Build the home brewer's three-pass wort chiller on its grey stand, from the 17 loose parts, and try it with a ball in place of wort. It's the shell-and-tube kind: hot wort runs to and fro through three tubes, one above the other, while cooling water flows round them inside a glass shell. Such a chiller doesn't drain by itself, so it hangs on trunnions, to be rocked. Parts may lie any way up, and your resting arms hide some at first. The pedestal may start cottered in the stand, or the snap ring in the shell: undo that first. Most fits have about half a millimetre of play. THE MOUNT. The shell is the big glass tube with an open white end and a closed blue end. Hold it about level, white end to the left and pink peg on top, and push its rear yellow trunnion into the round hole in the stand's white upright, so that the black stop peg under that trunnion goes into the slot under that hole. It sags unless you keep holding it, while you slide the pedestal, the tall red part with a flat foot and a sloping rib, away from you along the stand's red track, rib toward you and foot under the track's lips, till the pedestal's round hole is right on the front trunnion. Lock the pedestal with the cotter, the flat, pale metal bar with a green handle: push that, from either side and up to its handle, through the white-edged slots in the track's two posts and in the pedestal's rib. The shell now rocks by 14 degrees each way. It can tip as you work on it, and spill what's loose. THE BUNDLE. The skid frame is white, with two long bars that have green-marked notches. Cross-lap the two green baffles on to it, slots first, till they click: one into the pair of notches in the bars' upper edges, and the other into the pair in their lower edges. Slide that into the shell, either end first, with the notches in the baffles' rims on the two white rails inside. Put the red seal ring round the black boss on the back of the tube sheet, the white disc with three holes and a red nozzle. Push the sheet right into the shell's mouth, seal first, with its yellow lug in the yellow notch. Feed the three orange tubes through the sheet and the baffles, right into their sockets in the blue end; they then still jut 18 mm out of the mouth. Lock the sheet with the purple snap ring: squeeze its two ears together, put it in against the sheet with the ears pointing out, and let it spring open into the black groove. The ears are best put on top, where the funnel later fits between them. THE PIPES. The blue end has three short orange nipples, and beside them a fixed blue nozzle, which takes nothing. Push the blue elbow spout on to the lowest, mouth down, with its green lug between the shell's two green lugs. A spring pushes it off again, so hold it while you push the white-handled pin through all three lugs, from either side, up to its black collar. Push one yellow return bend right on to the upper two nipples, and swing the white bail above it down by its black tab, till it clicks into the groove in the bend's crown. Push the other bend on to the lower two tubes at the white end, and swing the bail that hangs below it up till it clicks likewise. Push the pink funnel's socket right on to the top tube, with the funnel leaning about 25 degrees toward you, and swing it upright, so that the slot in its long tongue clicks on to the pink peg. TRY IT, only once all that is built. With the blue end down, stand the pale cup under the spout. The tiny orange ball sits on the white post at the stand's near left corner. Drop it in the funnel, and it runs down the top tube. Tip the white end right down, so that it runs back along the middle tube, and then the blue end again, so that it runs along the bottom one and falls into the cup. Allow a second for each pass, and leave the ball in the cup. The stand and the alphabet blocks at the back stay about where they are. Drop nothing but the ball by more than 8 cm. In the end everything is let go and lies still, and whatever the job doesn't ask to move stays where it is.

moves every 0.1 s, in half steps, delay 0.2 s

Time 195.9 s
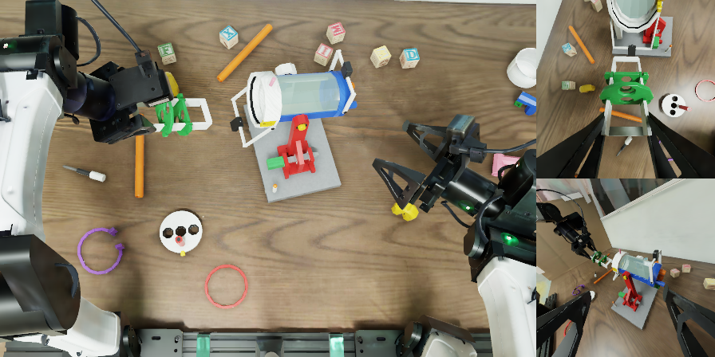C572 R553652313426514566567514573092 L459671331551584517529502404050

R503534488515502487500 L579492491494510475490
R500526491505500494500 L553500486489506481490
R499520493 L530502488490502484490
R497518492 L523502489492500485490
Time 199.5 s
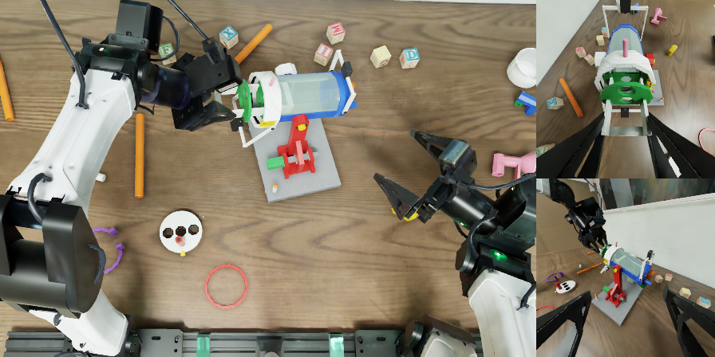C572 R554657312428513569569496573092 L490673335569571513522496403050

L493504501
L496502500
hold
hold
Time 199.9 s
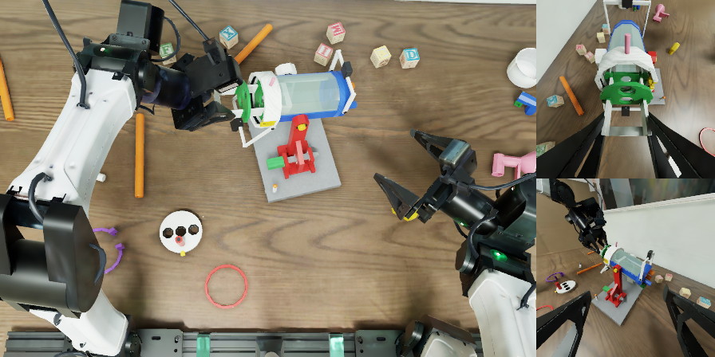C572 R554657312428513569569496573092 L490674336567573514523497403050

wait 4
L500496500
hold
hold
L486496498
L469494494
L489494495
L511492501504504497490
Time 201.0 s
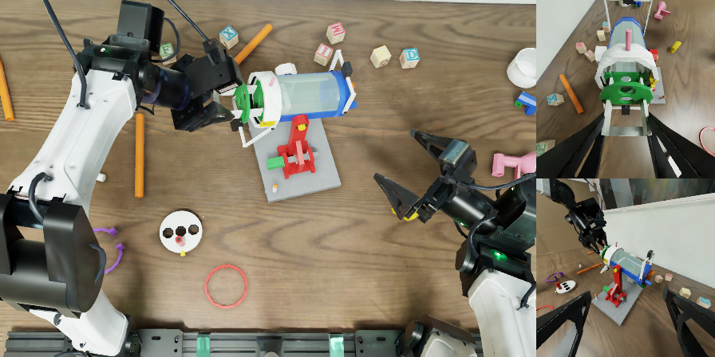C572 R554657312428513569569496573092 L489675335567573513524496403050

L515494501
L510494502
L505494503
L503494504
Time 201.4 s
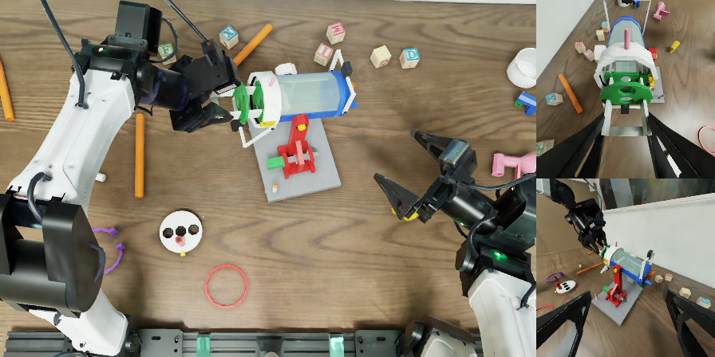C572 R554657312428513569569496573092 L489674335567573513523496403050

L503494504
L503494504
L503494504
L503494504
L503494504
L503494504
L501496503
L501494503
L501496503
L487494505
L472492509506500501490
L491494505503500499490
L510502498498500499490
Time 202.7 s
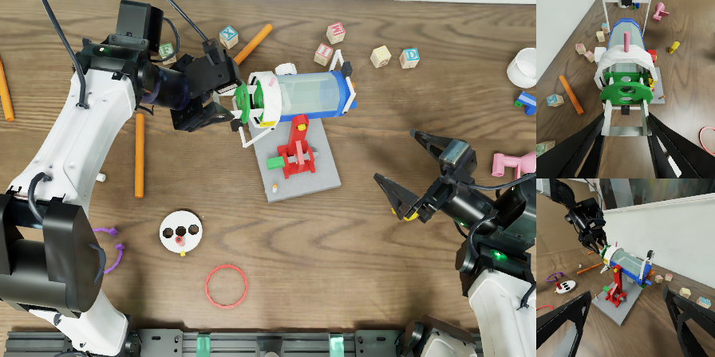C572 R554657312428513569569496573092 L489674336567573514523497403050

L513502495
L508502497
hold
hold
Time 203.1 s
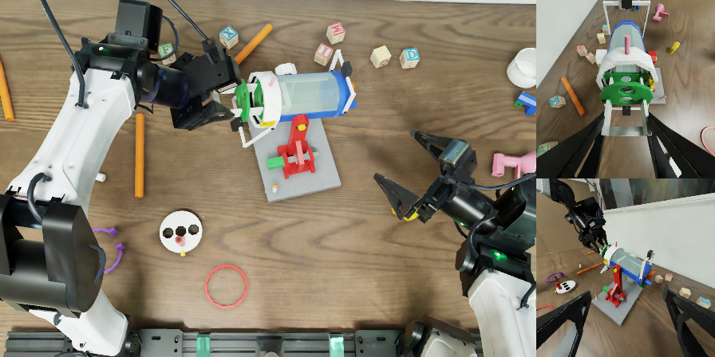C572 R554657312428513569569496573092 L490674336568572514522498403050

hold
L501514494494498499490
L504526486491498500490
L508528488491500500490
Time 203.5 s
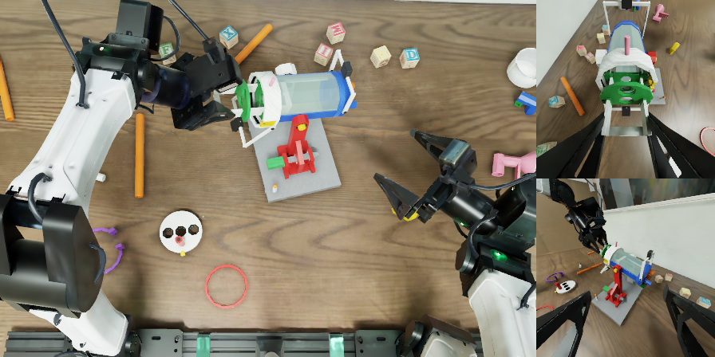C572 R554657312428513569569496573092 L490673336568572514523497403050

L513530486490500502490
L513528491492500503490
L512528493492500503490
L512518499495500502490
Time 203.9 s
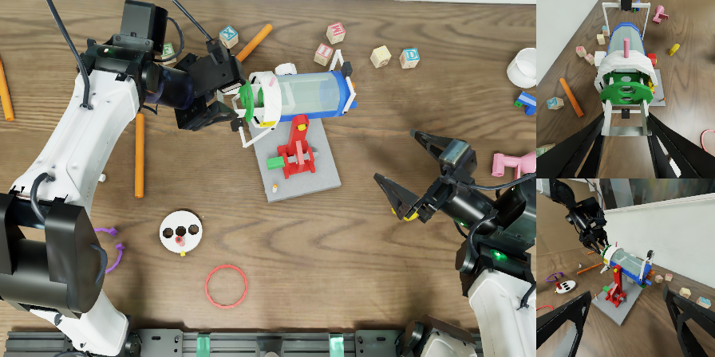C572 R554657312428513569569496573092 L491674336568572514523497403050

L513508506499500502490
L513508506
L511508505
L511508505
L511508505
L511508505
L511508505
L511510505
L511508505
L511508505
L511508505
L511508505
L511510505
L511508505
L500496500503500504490
L489484495505500503490
L489498499503500504490
L488510506500500504490
L498502495
L509492486502500501490
L497510492501500503490
L487528500498500504490
L488518503
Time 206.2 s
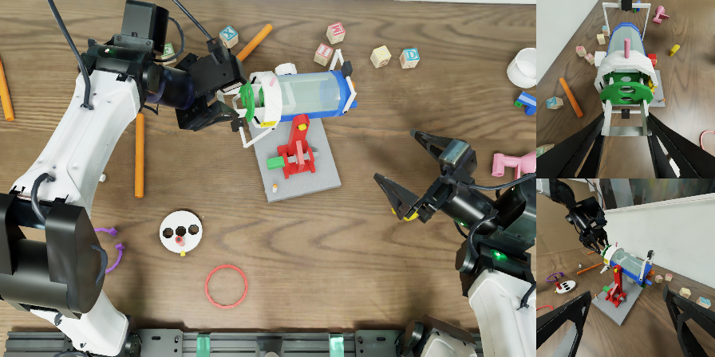C572 R554657312428513569569496573092 L492674336568572514524497403050

L489506504
L489502499503502504490
L491496496507502503490
L500502500504500502490
L508506502499500502490
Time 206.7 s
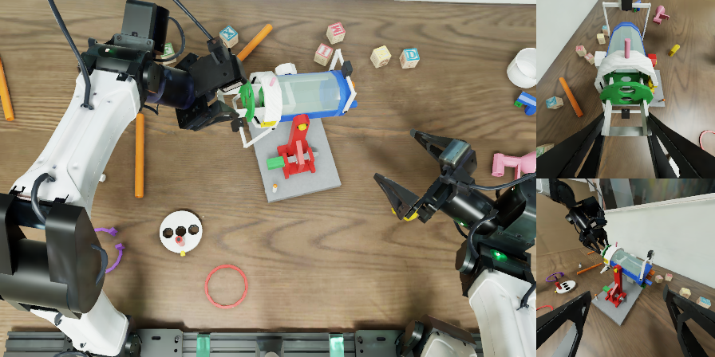C572 R554657312428513569569496573092 L492674336568572514524496403050

L506506501
L506506501
L505506503
L506506501
L506506501
L506506501
L505506503
L505506503
L505506503
L505506503
L506506501
L506506501
L505506503
L508508502
L513510502
L509512504
L506514505500500500490
L505510503
L504506500496500500490
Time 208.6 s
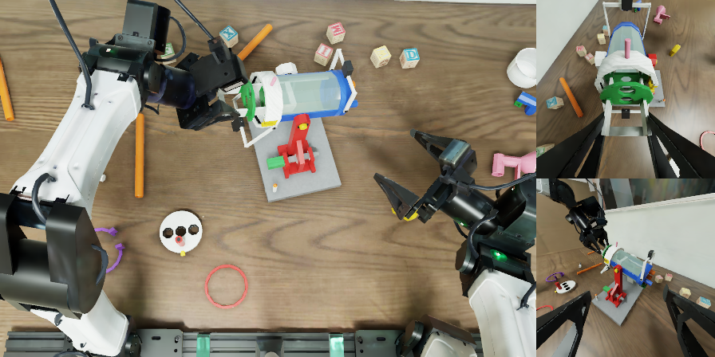C572 R554657312428513569569496573092 L492674336568572514524497403050

L508502497498500499490
L512496497503500499490
L512500494
L511504492
L499508502502500501490
L487512509504500502490
L486512507501502503490
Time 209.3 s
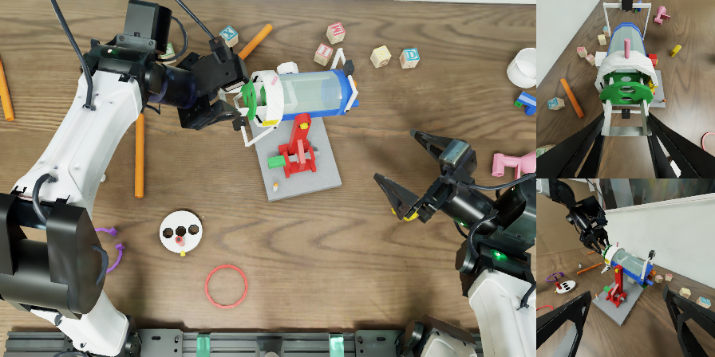C572 R554657312428513569569496573092 L492674336568572515524498403050

L487510505498502504490
L497504496496500503490
L508500488495500502490
L506502492498500499490
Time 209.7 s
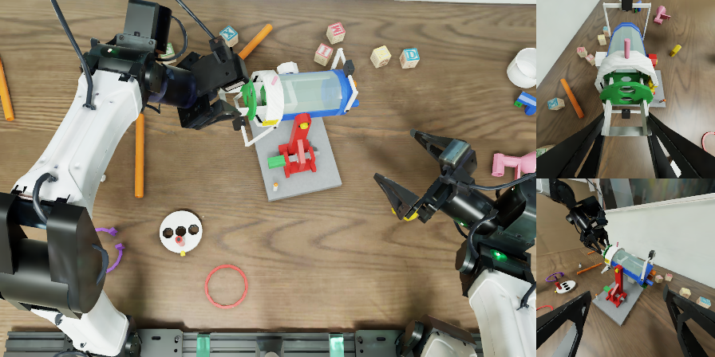C572 R554657312428513569569496573092 L492674336568572514524497403050

L505502498502500501490
L505506498
L505510498500500500490
L505510498
L505510498
L506510496
L505510498
L505510498
L504510495
L504510495
L504510495
L504510495
L504510495
L504510495
L504510497
L504510495
L488498501502500501490
L471486506504500502490
L479494501502500501490
L493504497500502500490
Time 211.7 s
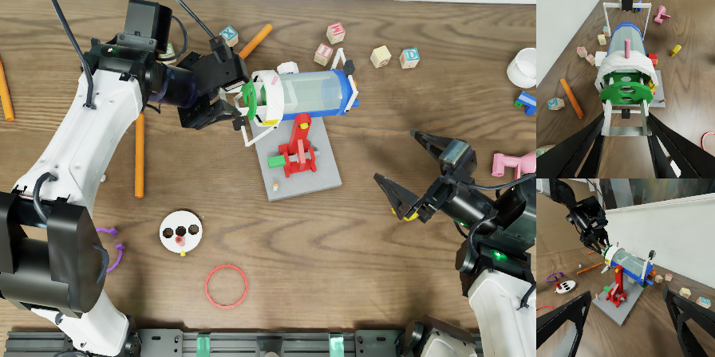C572 R554657312428513569569496573092 L492673336568572514524497403050

L494510493
L492510494
L489510495
L489510495
L489510495
L492510494
L494510493
L494506495
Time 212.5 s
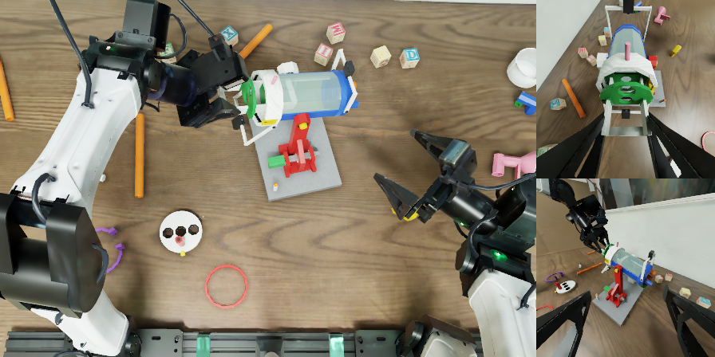C572 R554657312428513569569496573092 L492673336568572515523498403050

L495504496
L496500498
hold
hold
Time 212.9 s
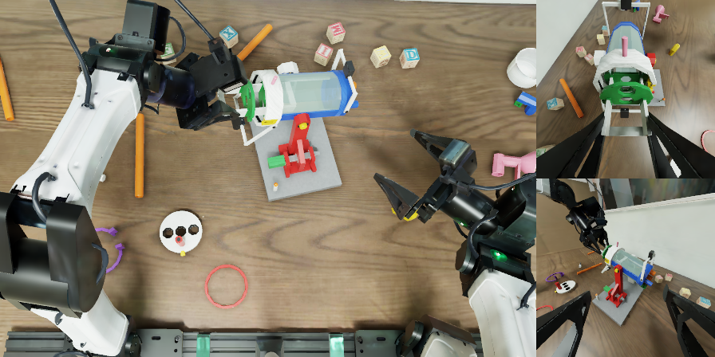C572 R554657312428513569569496573092 L492674336568572514523497403050

hold
L499498502
L498498504499502502490
L503498508500504500490
L508496515
L514498518
L515496514
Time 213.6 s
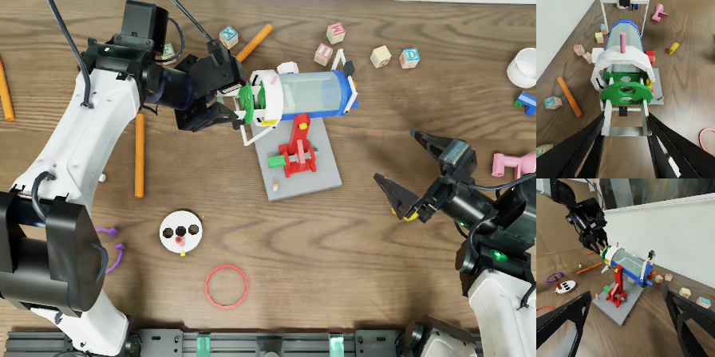C572 R554657312428513569569496573092 L491675335568573512522496403050

L515496511
L510500511502500501490
L510498511
L510500511
L510498511
L510498511
L510498511
L510498511
L509498509
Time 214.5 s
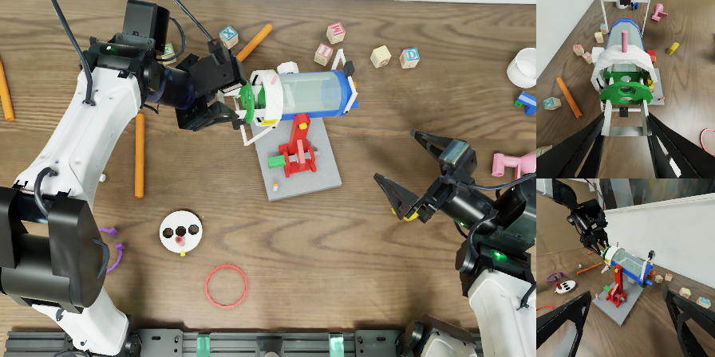C572 R554657312428513569569496573092 L491675336568572512522496402050

L507498508
L507498508
L506498507
L506498505
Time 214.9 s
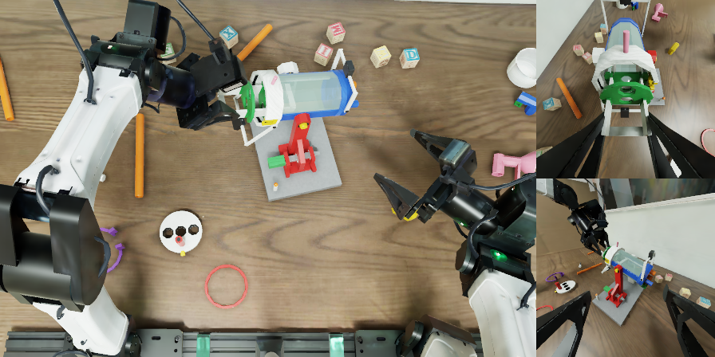C572 R554657312428513569569496573092 L492675336568573512522496402050

L506498505
L506498505
L506498505
L506498505
L506498505
L506498505
L506498505
L506496507
L507496508
L507496508
L507496508
L507494508
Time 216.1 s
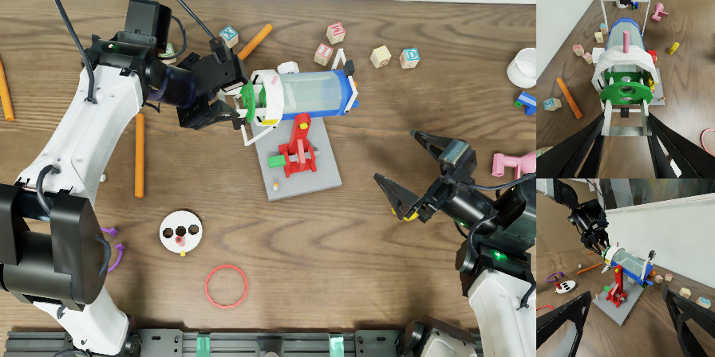C572 R554657312428513569569496573092 L492675336568573512522496402050

L507494508
L507494508
L507492508
L507492508
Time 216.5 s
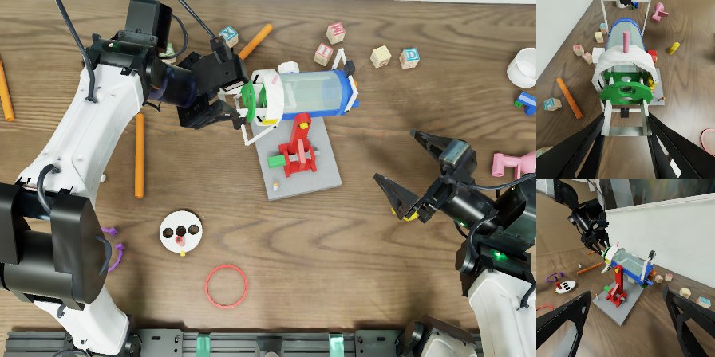C572 R554657312428513569569496573092 L492675336567573512521496402050

L507492508504498497490
L507492508
L507492508
L507492508
L507492508
L507492508
L507492508
L507492508
L507492508
L507492508
L507492508
L507490508
L507492508
L507492508
L507492508
L507492508
L493500492500500496490
L475508477494502493490
L465500486499500497490
L458490491502500501490
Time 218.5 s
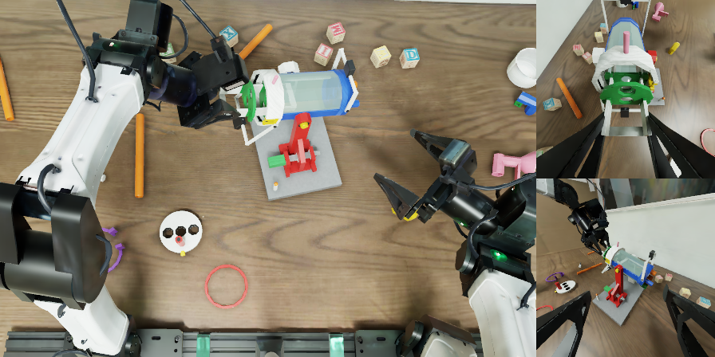C572 R554657312428513569569496573092 L492675336567573511521495402050

L478488494
L499488497504500500490
L507492499
L509494500
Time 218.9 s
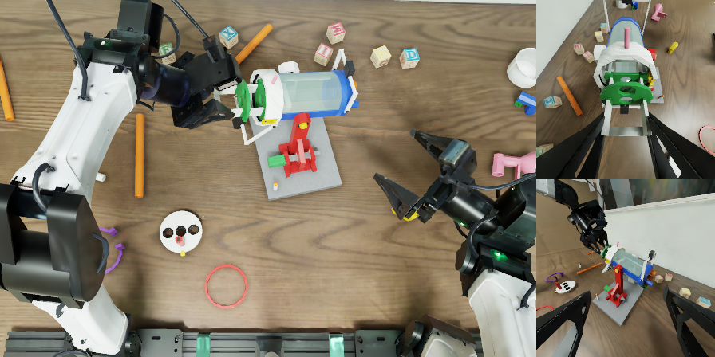C572 R554657312428513569569496573092 L490674336568572511521495402050

L504496495
L496498494
L491498496
L490498498
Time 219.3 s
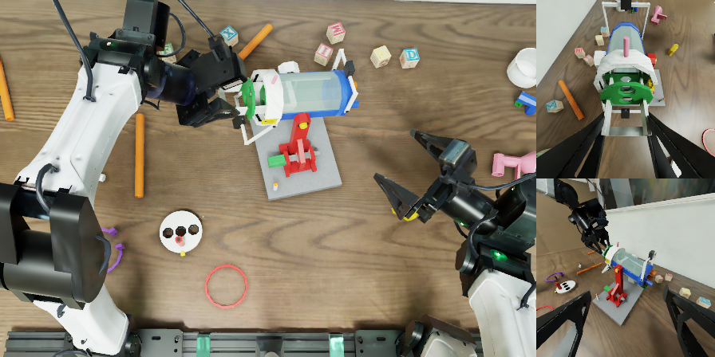C572 R554657312428513569569496573092 L492674337569572512521496402050

L490498498
L491498496
L491498496
L493498497
L494498495
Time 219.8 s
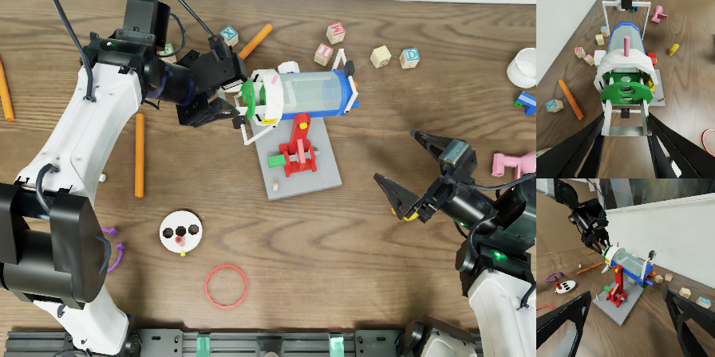C572 R554657312428513569569496573092 L492674337568572512521496402050

L496496494
L498496495
L498496495
L498496495
hold
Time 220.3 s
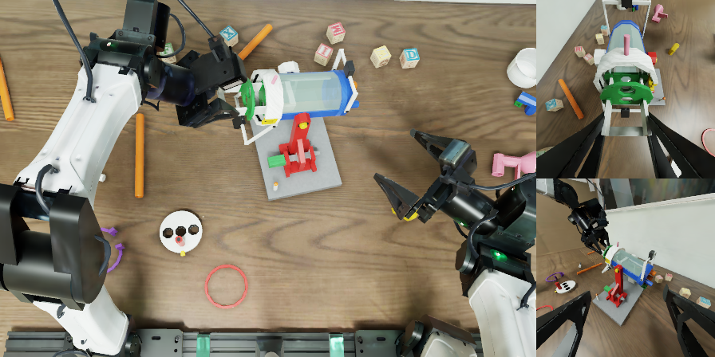C572 R554657312428513569569496573092 L492674337568572512521497402050

hold
hold
hold
L499502502
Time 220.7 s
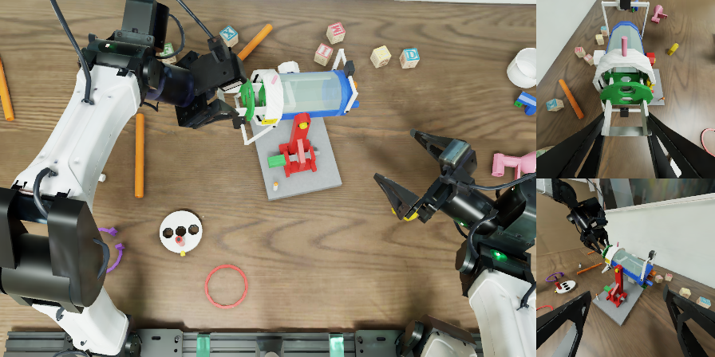C572 R554657312428513569569496573092 L491674336568572513521497402050

L500504504
L500504504
L501506507
L501506507
L502506505
L502506505
L502506505
L501506507
L501506507
L502506505
L502506505
L500506504
L501506503
L501506503
L501504503
L501502503
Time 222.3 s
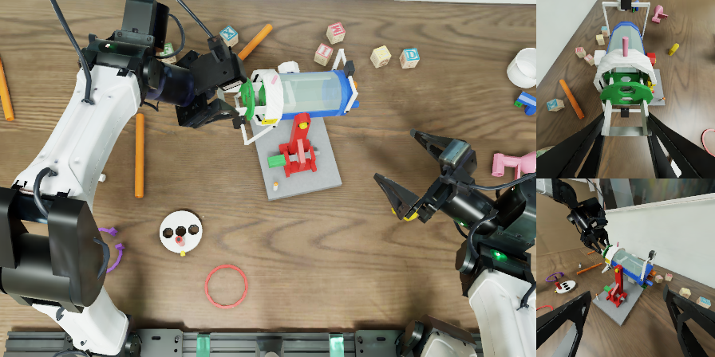C572 R554657312428513569569496573092 L491674337568572513521497402050

hold
hold
L501496503
L501496503
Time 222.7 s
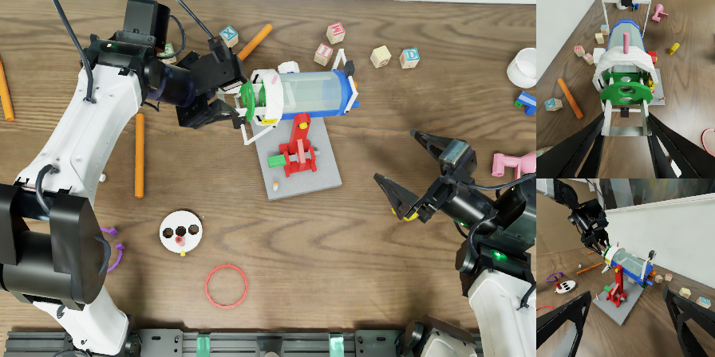C572 R554657312428513569569496573092 L492675337568572512521496402050

L501496503
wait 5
L502500501
L504502500
L506502501
L505502503
L505502503
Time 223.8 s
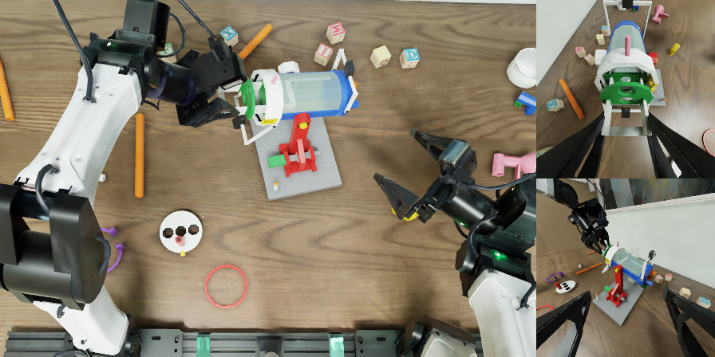C572 R554657312428513569569496573092 L492674337568572513522497402050

L507502503
L508500502
L506500501
L507500499
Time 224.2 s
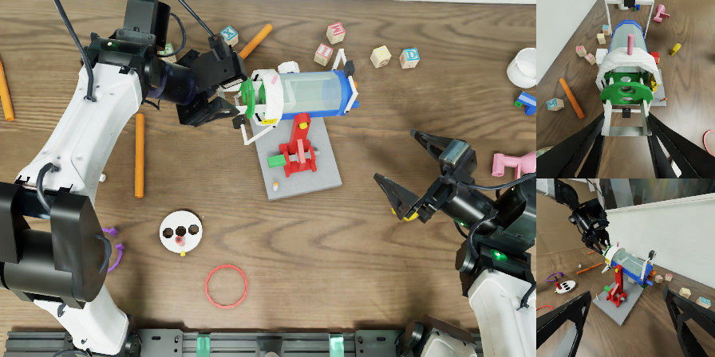C572 R554657312428513569569496573092 L492675338568572513522496403050

L507500499
L507500499
L507500499
L507500499
L505500498
L505500498
L505500498
L505500498
L505500498
L505500498
L490496493500504496490
L476494491499506493490
L470490488499506493490
L469488485501506494490
L469488492503502495490
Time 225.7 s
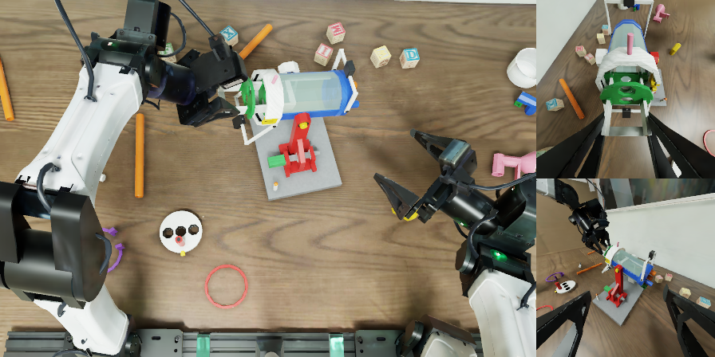C572 R554657312428513569569496573092 L491675337568572511521495402050

L473486492
L485490495501500498490
L495494497500498500490
L498494499
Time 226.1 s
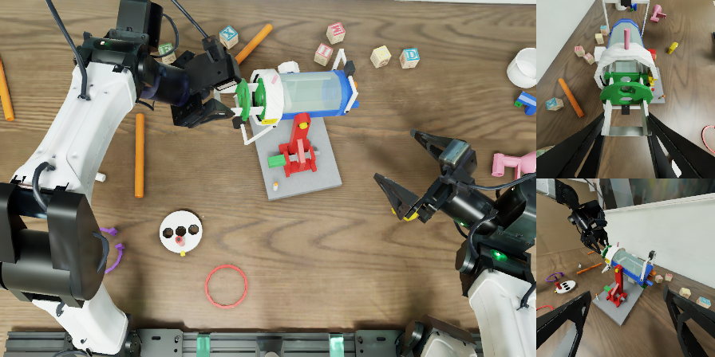C572 R554657312428513569569496573092 L490675337569572511520496402050

L496494500
L496496500
L493496501
L490496502
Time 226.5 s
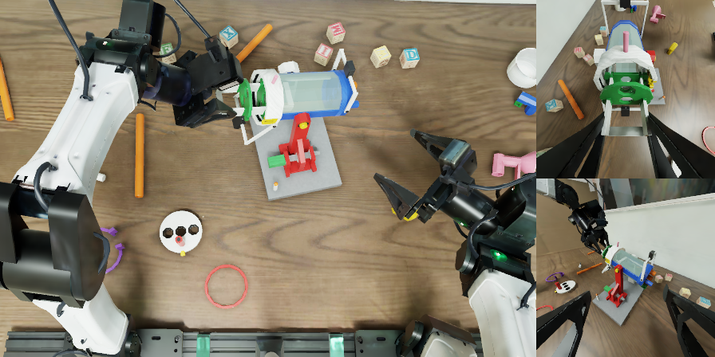C572 R554657312428513569569496573092 L491674337569571511519497402050

L488496501
L487496500
L487496500
L487498500
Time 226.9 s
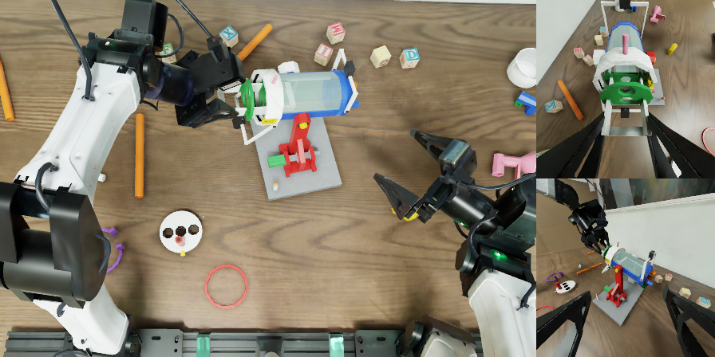C572 R554657312428513569569496573092 L491674337569572511520496402050

L487496500
L489496499
L492496498
L492496498
L494496499
L496496498
L499496497
L499496497
L499496497
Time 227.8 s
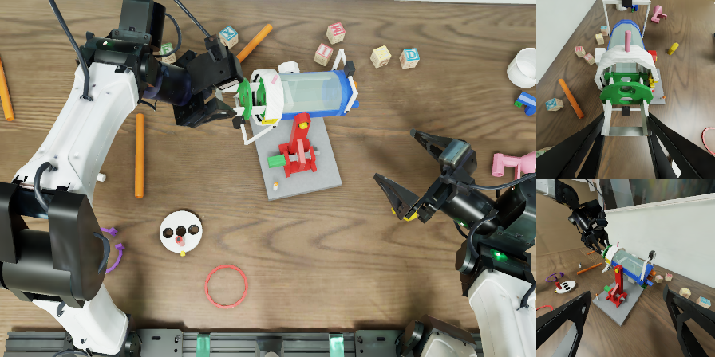C572 R554657312428513569569496573092 L490674337569572512521496402050

L498496499
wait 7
L503502499
L504500500
L506500501
L509500500
L511500501
L511500501
L508500502
L508500502
L508500502
L508500502
L508500502
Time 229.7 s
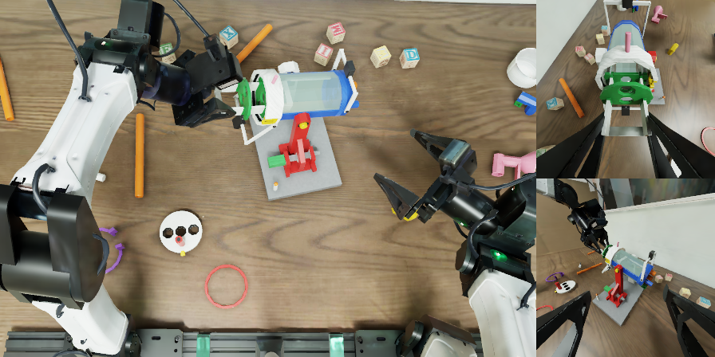C572 R554657312428513569569496573092 L490674337569572512521496402050

L506500501
L504500500
hold
hold
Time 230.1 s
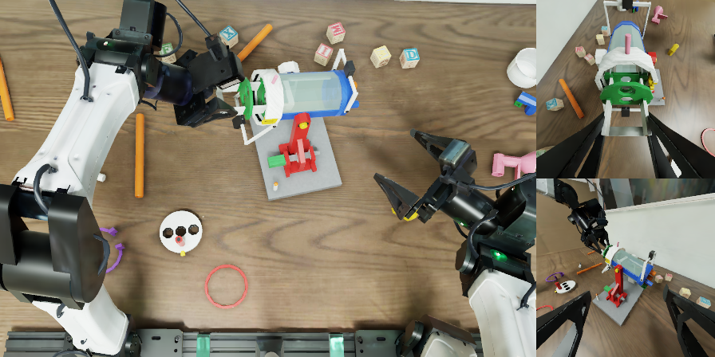C572 R554657312428513569569496573092 L491674337569572512521496402050

hold
L502502501502500501490
L504502502
L506504501
L505506498
L505506498
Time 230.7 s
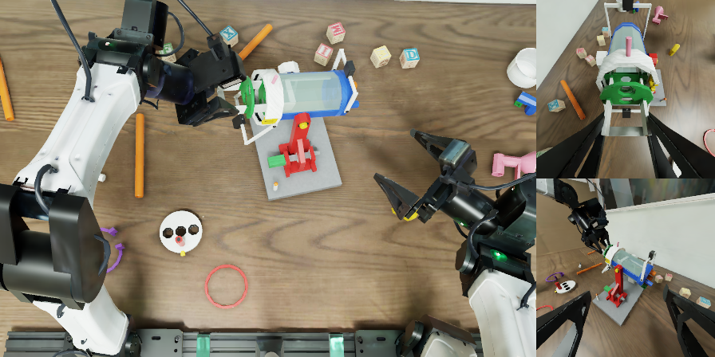C572 R554657312428513569569496573092 L492674338569572513521498402050

L505506498
L507508499
L510508498
L510508498
